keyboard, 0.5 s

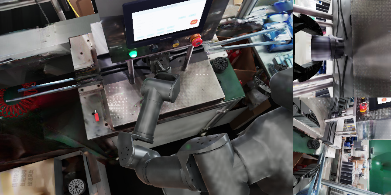R 482 839 463, -50 26 82, 85 -1 53, 105. L 31 931 624, -18 50 85, -98 -1 -20, 74. Camera 1423, 0 93 38, 100 0 0

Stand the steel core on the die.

L> r1 z14
